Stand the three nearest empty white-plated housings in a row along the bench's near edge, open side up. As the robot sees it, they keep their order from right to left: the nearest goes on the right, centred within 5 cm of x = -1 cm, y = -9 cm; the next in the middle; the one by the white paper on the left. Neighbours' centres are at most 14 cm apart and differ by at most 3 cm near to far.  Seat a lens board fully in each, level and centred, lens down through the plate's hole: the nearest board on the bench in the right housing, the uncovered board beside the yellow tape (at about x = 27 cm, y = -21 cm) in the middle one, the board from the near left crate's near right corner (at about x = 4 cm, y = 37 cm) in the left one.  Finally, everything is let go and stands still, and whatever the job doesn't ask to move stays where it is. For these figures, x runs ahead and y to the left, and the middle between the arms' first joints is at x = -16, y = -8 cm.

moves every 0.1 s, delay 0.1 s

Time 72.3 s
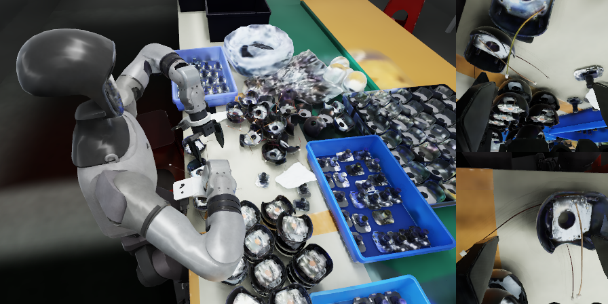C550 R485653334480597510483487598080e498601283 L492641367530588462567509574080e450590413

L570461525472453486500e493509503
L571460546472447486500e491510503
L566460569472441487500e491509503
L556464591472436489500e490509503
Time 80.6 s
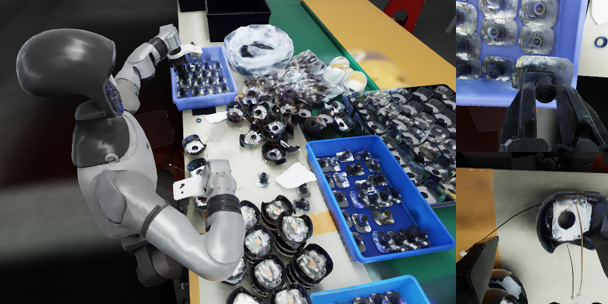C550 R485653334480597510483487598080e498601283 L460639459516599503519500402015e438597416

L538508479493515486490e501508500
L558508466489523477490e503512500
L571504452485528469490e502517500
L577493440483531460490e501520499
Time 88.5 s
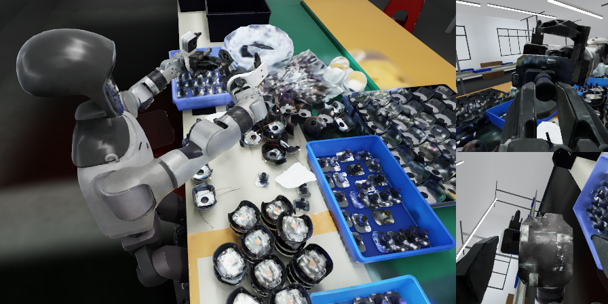C550 R500596417468496595526596513080e492592338 L496597417574470440441512420015e431621411

hold
R500500500500500500492
R500500500500500500492
R500500500500500500484
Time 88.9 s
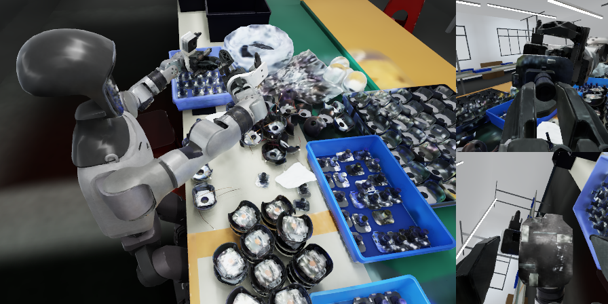C550 R500596417468496595526596513076e492592338 L496597417574470440441512420015e431621411

R500500500500500500484
R500500500500500500484
R500500500500500500484
R500500500500500500484
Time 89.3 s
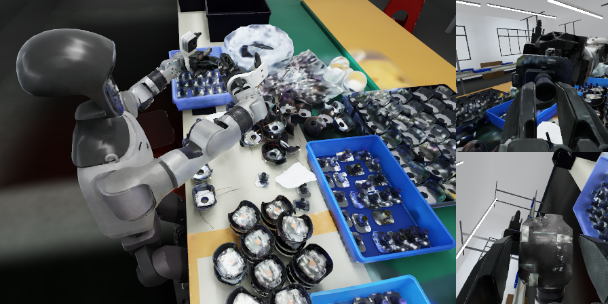C550 R500596417468496595526596513053e492592338 L496597417574470440441512420015e431621411

R500500500500500500484
R500500500500500500484
R500500500500500500484
R500500500500500500492
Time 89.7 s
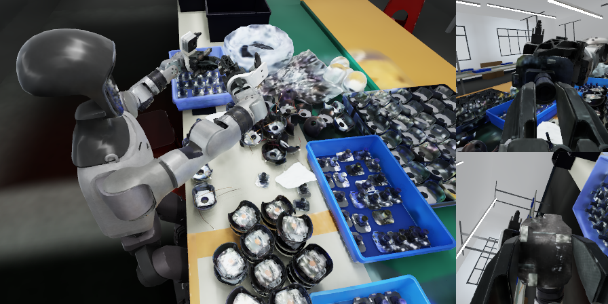C550 R500596417468496595526596513042e492592338 L496597417574470440441512420015e431621411

R500500500500500500492
R500500500500500500492
hold
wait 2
L500500500500500500540
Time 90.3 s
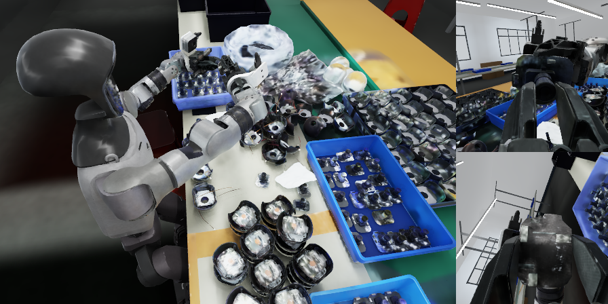C550 R500596417468496595526596513042e492592338 L496597417574470440441512420015e431621411

L500501500500500500540
L500501500500500500532
L500500500500500500512
hold
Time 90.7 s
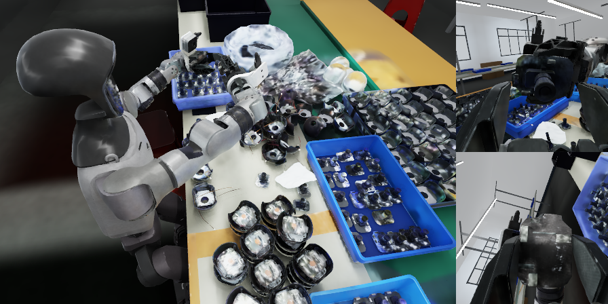C550 R500596417468496595526596513042e492592338 L496597417574470440441512420055e431621411

hold
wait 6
R501500500500500499490e500501500
R503501499500500495490e501502499
R505503497500500489490e502504498
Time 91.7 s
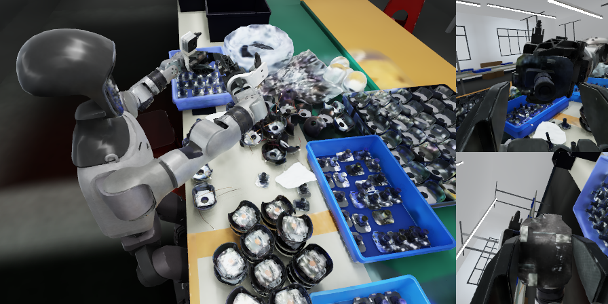C550 R500596416468497595527596512042e492592338 L496597417574470440441512420056e431621411

R507505495500500483490e503506496
R507508494499500477490e504508495
R507513492497499472490e505510493
R502516491496497468490e506509492
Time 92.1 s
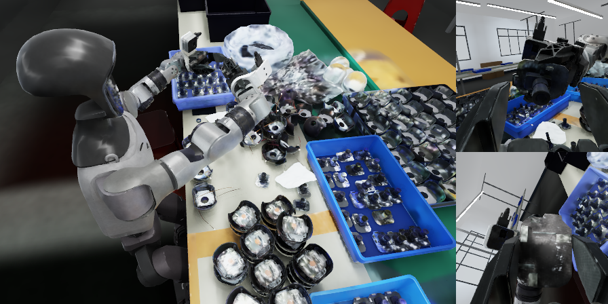C550 R503598415469504595546588512042e493594337 L496597417574470440441512420056e431621411

R497519491494494465490e506508491
R491525491493491464490e505510492
R487531490491488463490e504511492
R485539487489486462490e504513491
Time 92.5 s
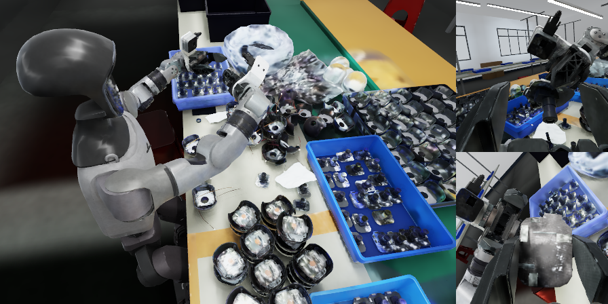C550 R503604411468523592576564511042e496598333 L496597417574470440441512420056e431621411

R482544484488484463490e504514490
R478549481487481465490e504515489
R474552478486479468490e503515489
R472553475486478471490e502515490
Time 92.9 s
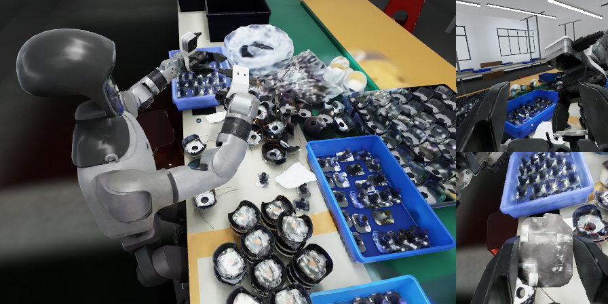C550 R497619405465549580593529522042e497603330 L496597417574470440441512420056e431621411

R472552473487478474490e502514489
R472550471487479478490e501513490
R474545470488480482490e501512491
R476539472490481486490e500511492
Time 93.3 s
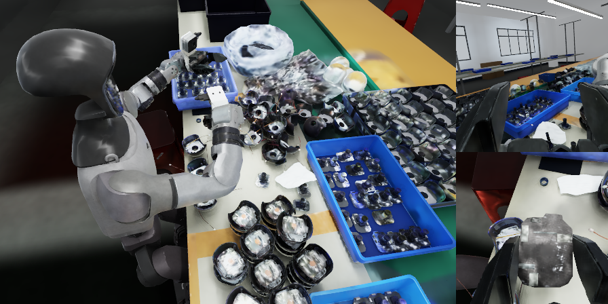C550 R487636395464571560589508545042e498607326 L496597417574470440441512420056e431621411

R481531475492485489490e500509493
R486523481495489492490e500507495
R491513489497493495490e500505497
R498506496499497498490e499503499
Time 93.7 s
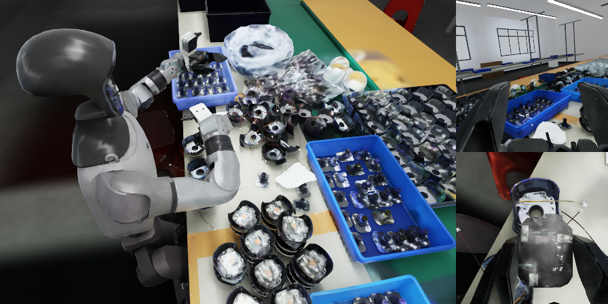C550 R480646387463581546580503560042e498610323 L496597417574470440441512420056e431621411

hold
R501499503
R502499503
R502499503
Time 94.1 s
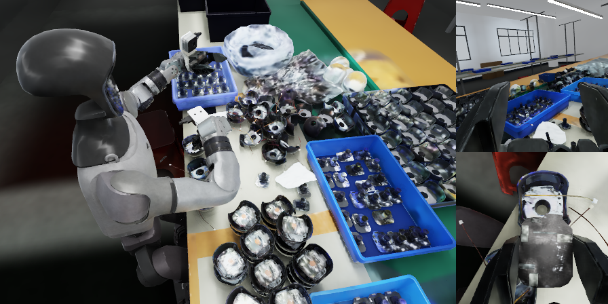C550 R479648386463582544578503562042e498610323 L496597417574470440441512420056e431621411

R501498503
R502498503
R501499502
hold
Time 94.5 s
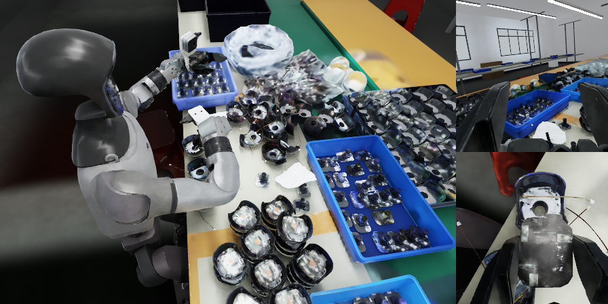C550 R479647386463581545579502561042e498610323 L496597417574470440441512420056e431621411

hold
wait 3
R496501505
R493502509
R491503512
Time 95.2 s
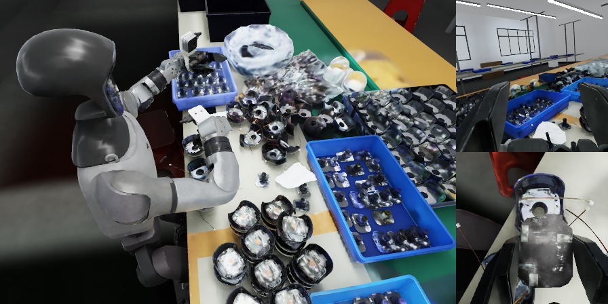C550 R478648387462581545579502561042e498611324 L496597417574470440441512420056e431621411

R493503510
R495506510
R494508510
R493510511
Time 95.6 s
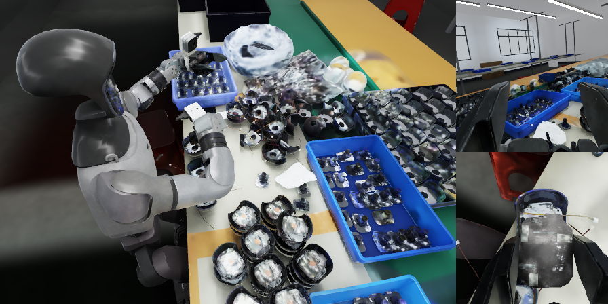C550 R475649391462581545579503561042e495612328 L496597417574470440441512420056e431621411

R493510510
R493510509
R495508507
R496509506
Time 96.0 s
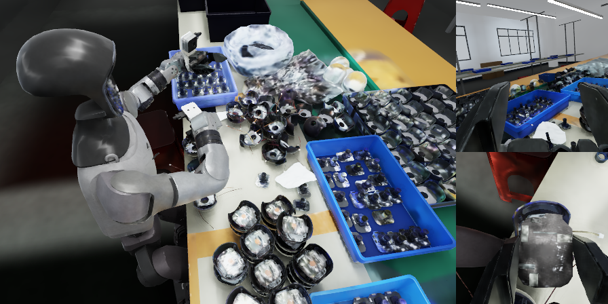C550 R472651395462581545579502561042e492613331 L496597417574470440441512420056e431621411

R497510504
R496511504
R497510503
R498509501
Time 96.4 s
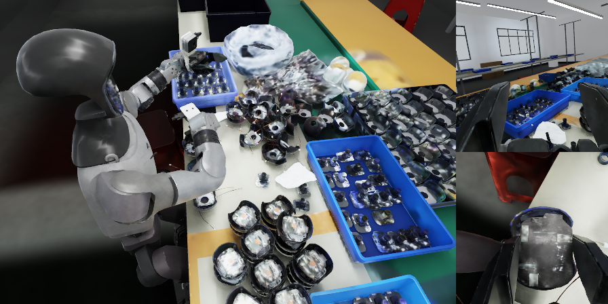C550 R471654397463581545579502561042e490613333 L496597417574470440441512420056e431621411

R499507500
R499507499
R499508499
R499509498
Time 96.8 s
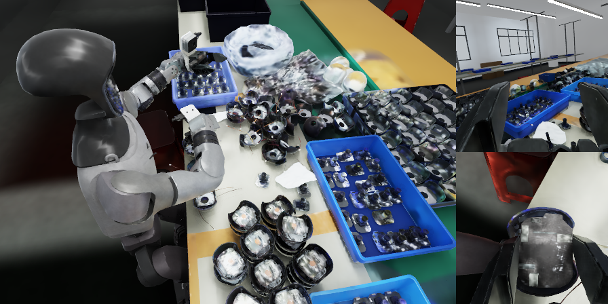C550 R471656397463581546580502561042e489614333 L496597417574470440441512420056e431621411

R499508499
R499507499
R499507499
R499507498
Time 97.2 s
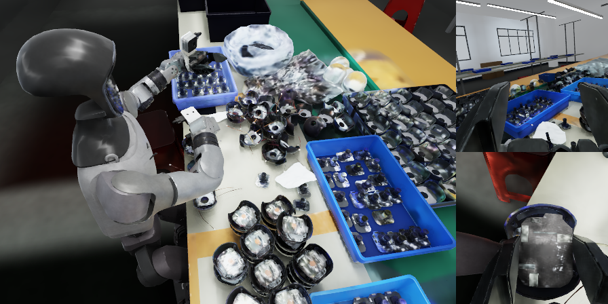C550 R471658397463581546580502560042e489615333 L496597417574470440441512420056e431621411

R499507499
R499507499
R499506499
R498506498
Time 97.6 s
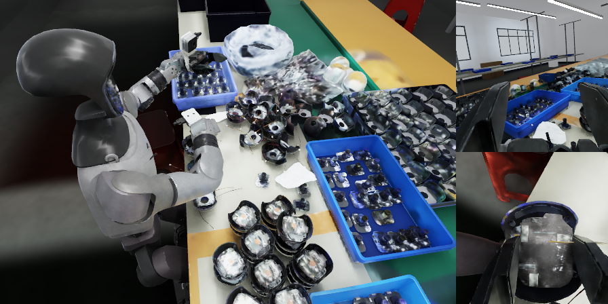C550 R471660397463581546580502560042e489616333 L496597417574470440441512420056e431621411

R498506498
R498505498
R499505499
R498505499
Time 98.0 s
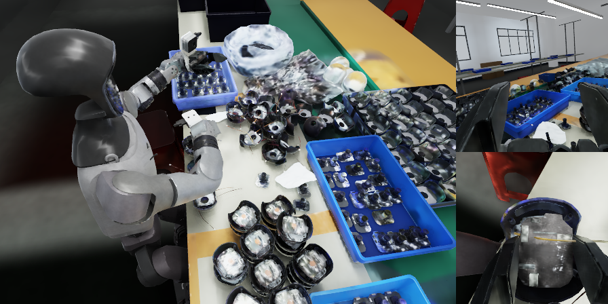C550 R471661397463581546580502560042e488616333 L496597417574470440441512420056e431621411

R498506499
R498506498
R498505499
R498504499
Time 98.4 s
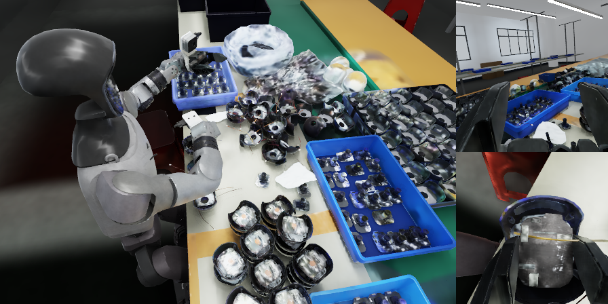C550 R471662397463581546580502560042e488617333 L496597417574470440441512420056e431621411

R498503499
R498503498
R498503498
R499503498
R499503498
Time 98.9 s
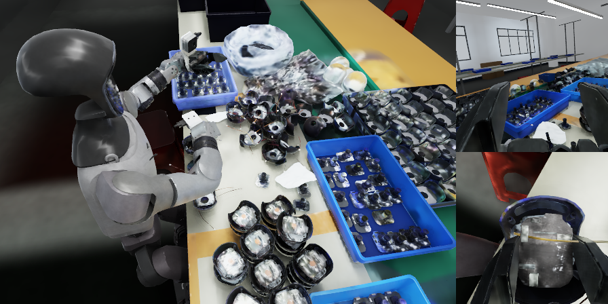C550 R471662398463581546579502561042e488617333 L496597417574470440441512420056e431621411

R499503497
R500503498
R500502498
R500502498
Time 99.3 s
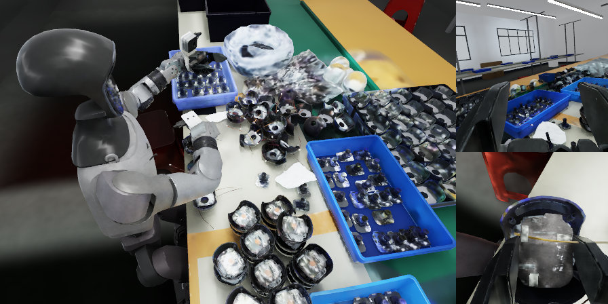C550 R471662398463581546579501561042e488617333 L496597417574470440441512420056e431621411

R500502498
R500502498
R500502498
R500502498
R500502498
R500502498
R500502499
R500502499
R500502499
R500502498499500500514
R500502498499500500508
hold
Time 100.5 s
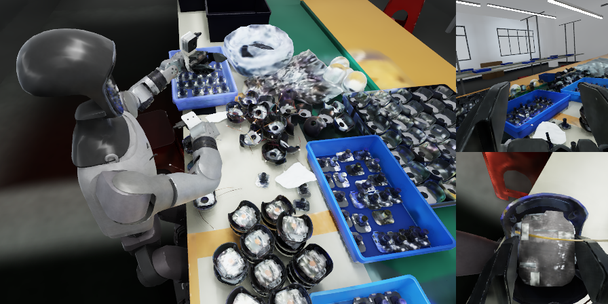C550 R471663397464582545579502561048e488617333 L496597417574470440441512420056e431621411

R501496502
R501496502
R501497502
R501497502
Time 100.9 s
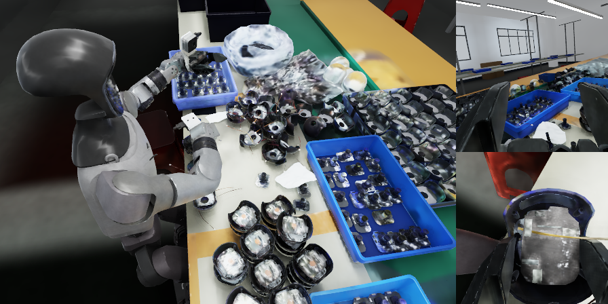C550 R471664397464582544579502561050e488617333 L496597417574470440441512420056e431621411

R501492501
R502487499
R500483498
R500485497
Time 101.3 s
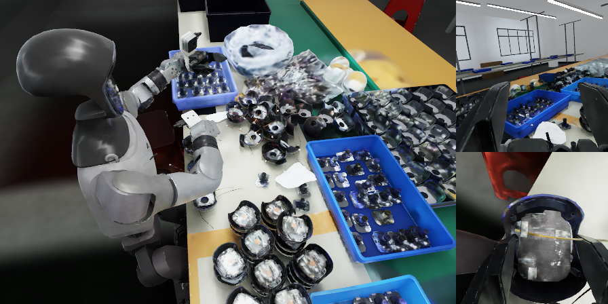C550 R472661397465582545579500561050e489616333 L496597417574470440441512420056e431621411

R498485497500500502507
R499485496500500502507
R499487497
R498492498
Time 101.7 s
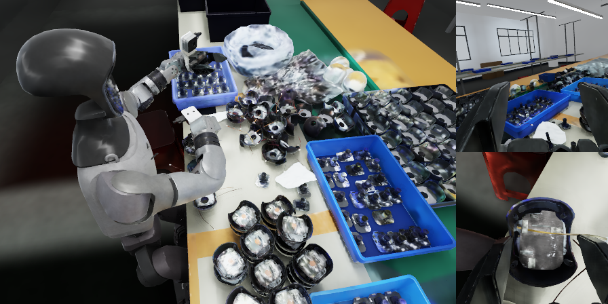C550 R473656396464581546579500561056e490614332 L496597417574470440441512420056e431621411

R497497499
R498499499
R498499499
R498499499
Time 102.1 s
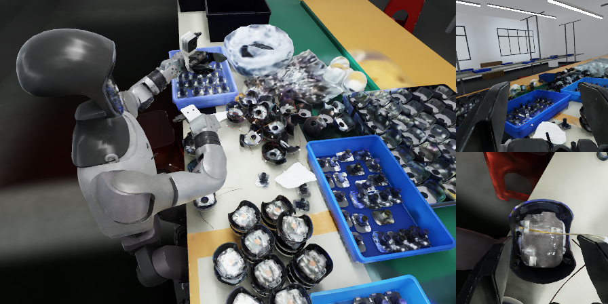C550 R472655396464581546579500561056e491614332 L496597417574470440441512420056e431621411

hold
hold
hold
hold
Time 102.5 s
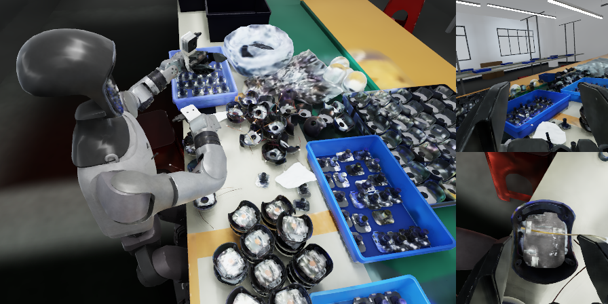C550 R472654396463581545579501561056e491614332 L496597417574470440441512420056e431621411

R516501499498507499500e503498498
R557504492495524498500e510496489
R605506474490546497500e518493478
R636506448486561497500e523490468
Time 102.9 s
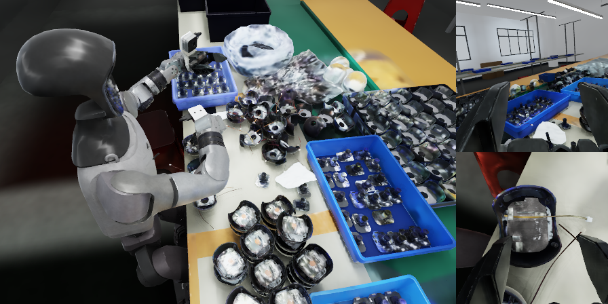C550 R484655394473583548588502547056e493613329 L496597417574470440441512420056e431621411

R632503424485565499500e522488465
R606501416486557501500e517489467
R565499434490540502500e510492477
R528500465495520502500e504496489
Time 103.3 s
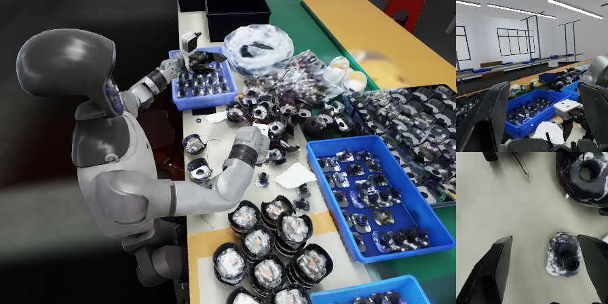C550 R526655370509591540597501478056e500609319 L496597417574470440441512420056e431621411

R508501487498507501500
R502502496
R502502497
R502501497
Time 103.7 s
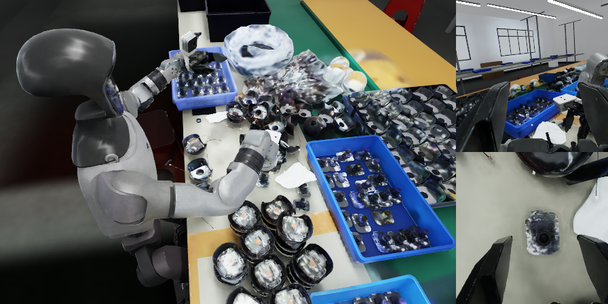C550 R530655365511592537594502467056e501608316 L496597417574470440441512420056e431621411

R502501497
R501501498
R501501498
R501501498
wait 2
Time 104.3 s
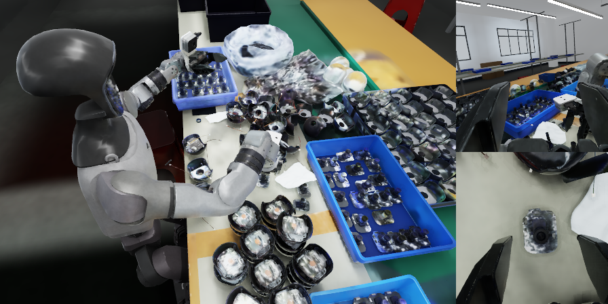C550 R530656364511593536594502467056e501608316 L496597417574470440441512420056e431621411

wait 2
R500506501500500500492
R499512501500500500492
R499511502500500500487
R499512503500499500484
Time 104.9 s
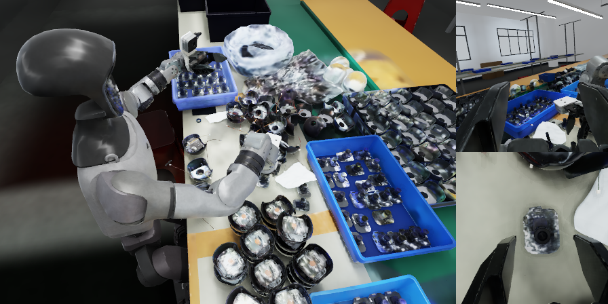C550 R530658364510593536594503466047e501609316 L496597417574470440441512420056e431621411

R501513502500499499484
R501513502500499499491
R501512502
R501511502
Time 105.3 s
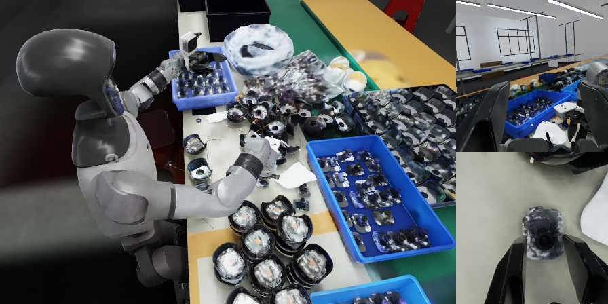C550 R530662364510593536594503466030e500611317 L496597417574470440441512420056e431621411

R501508501
R500505501
R500504502
R500503502499500499492
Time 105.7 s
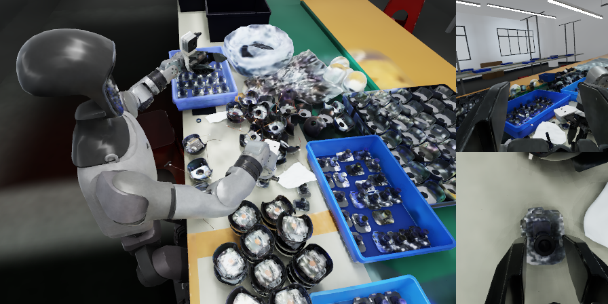C550 R530665364510593536594503466030e499612317 L496597417574470440441512420056e431621411

R500502501499500499492
R500501501500499499484
R500500501500499499485
R501499501500499499488
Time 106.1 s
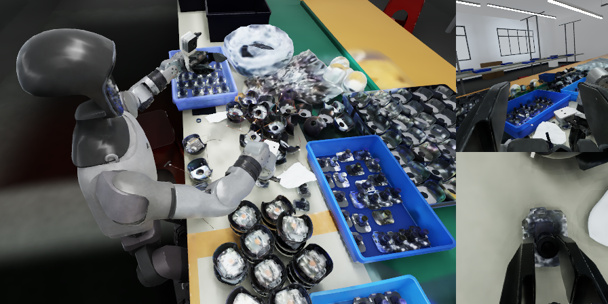C550 R530666364510593536594503466017e499612318 L496597417574470440441512420056e431621411

R501499501500499499489
R500499501500499499493
R500499501500499499493
R499495504500500499493
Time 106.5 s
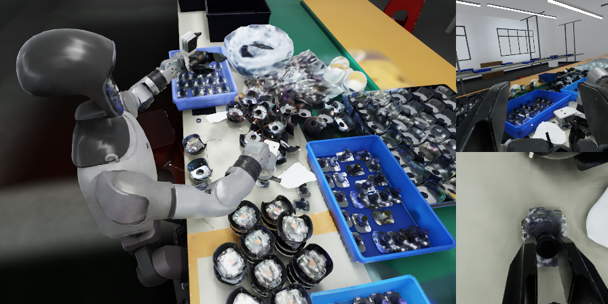C550 R530666364511593536594502467015e499612318 L496597417574470440441512420056e431621411

R499490506
R498486509
R497486510
R496488509
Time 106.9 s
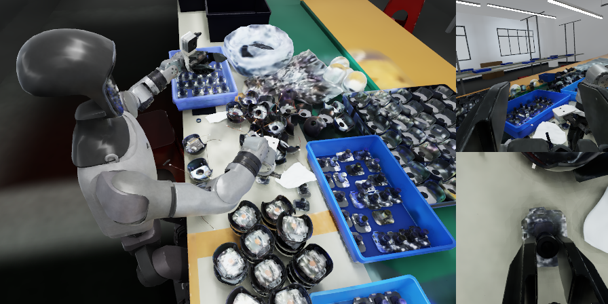C550 R530663366512593535594500467015e499611319 L496597417574470440441512420056e431621411

R496487509
R496488509
R497493505
R498498502
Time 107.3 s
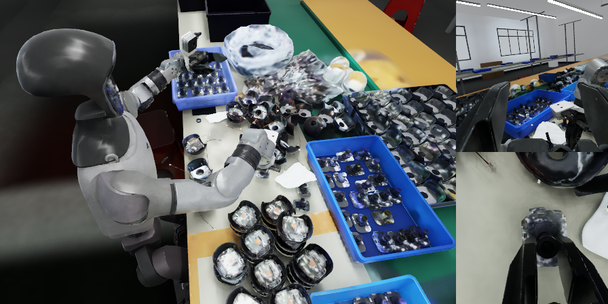C550 R530659369512593535594500467015e499609321 L496597417574470440441512420056e431621411

R498498502
R498498502
R498498503
R499499502
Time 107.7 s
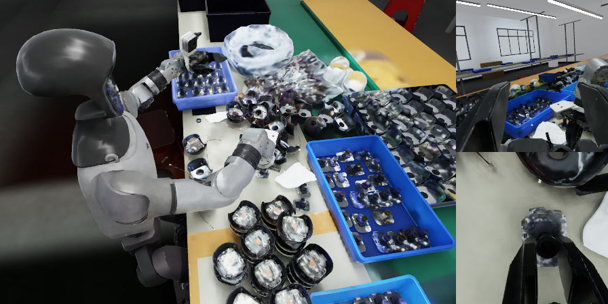C550 R529659369512593535594501467015e499609321 L496597417574470440441512420056e431621411

hold
hold
hold
R497500501503500503490e501500498
R491500504510502511490e501504492
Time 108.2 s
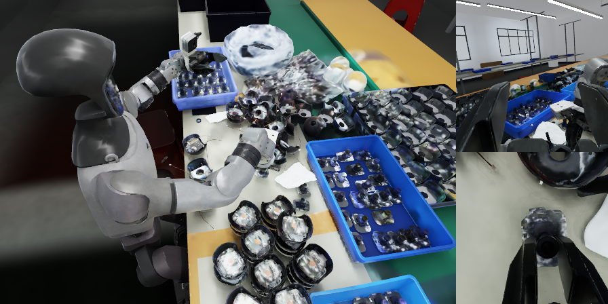C550 R529659369511593536594502466015e499609321 L496597417574470440441512420056e431621411

R483497507520504521490e502510482
R478488510532506530490e501516472
R483469509544508534490e500519462
R494446504554510532490e496520455
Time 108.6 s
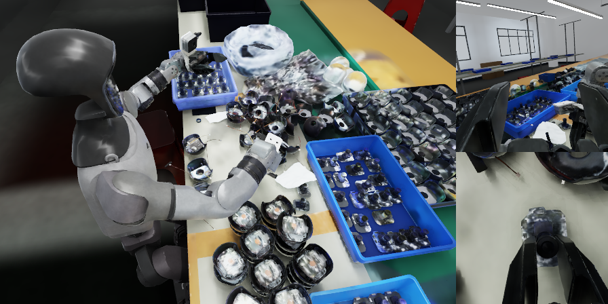C550 R524658370491581558587535464015e500612314 L496597417574470440441512420056e431621411

R509424489561513527490e492519450
R523406469565515518490e487517447
R531395445566517508490e482512447
R530392425563517498490e479508450
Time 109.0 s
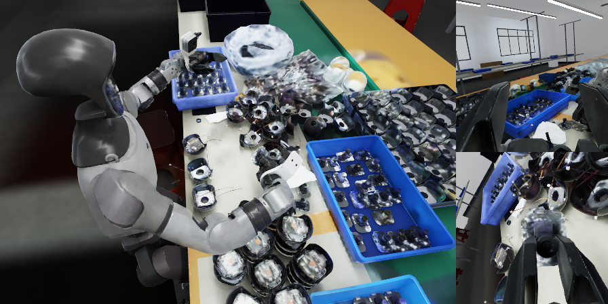C550 R528636362489521597564576491015e496619297 L496597417574470440441512420056e431621411

R520395412556516489490e477503454
R508405410547514483490e478499460
R496420418537511480490e480496467
R490438434527508482490e484495476
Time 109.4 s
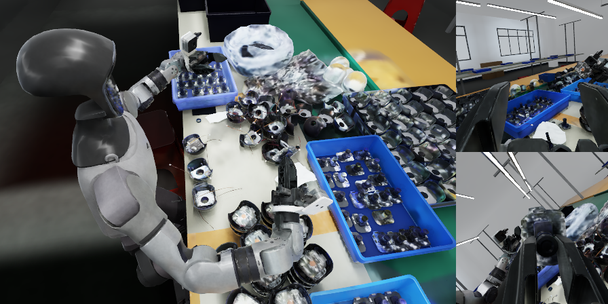C550 R535605334507461592573565522015e489620282 L496597417574470440441512420056e431621411

R489460457517505487490e489496484
R493479478509503493490e494498491
R496491491503501497490
R498497496
